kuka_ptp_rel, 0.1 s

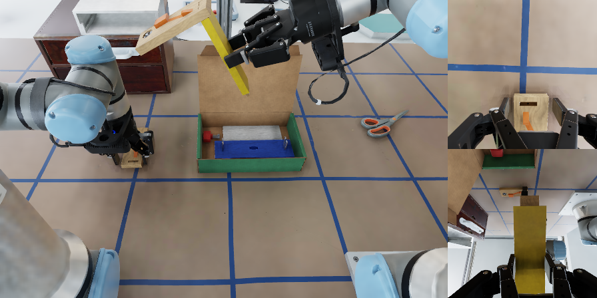R joints 92 -106 126 -116 -29 93, 356 5 329, 1 88 -47, -100 -1 -4, 44. L joints -88 -94 -140 -35 90 180, 364 252 13, -1 0 -100, -2 100 0, 70. Camera -78 32 577, 65 -3 -76, -2 -100 2

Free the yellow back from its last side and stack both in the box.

R: PTP_REL {A1 -0.01, A2 -0.03, A3 -0.12, A4 0.04, A5 0.00, A6 -0.23}
R: GRIP(4.4)
L: PTP_REL {A1 0.53, A2 2.90, A3 1.25, A4 -4.55, A5 -0.38, A6 -0.93}
L: GRIP(70.3)
